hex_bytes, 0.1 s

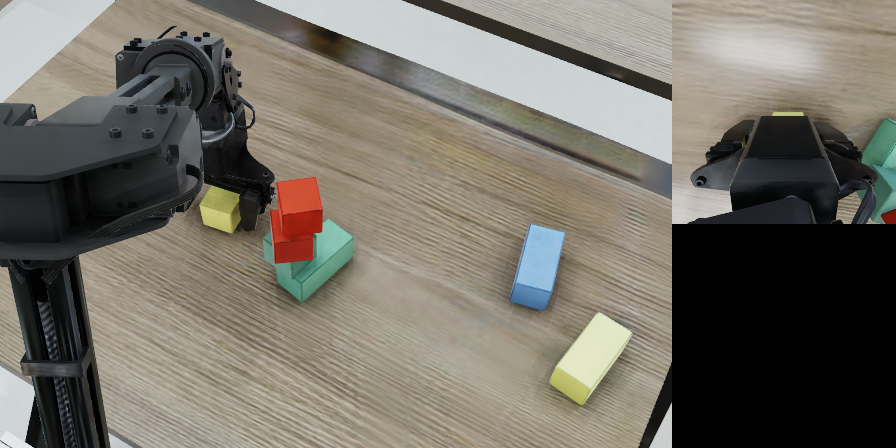R -97 570 437, -1 100 0, 93 1 -36, 50. Camera 589, 0 81 59, 100 0 0

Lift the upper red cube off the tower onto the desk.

7FC818745804805780000
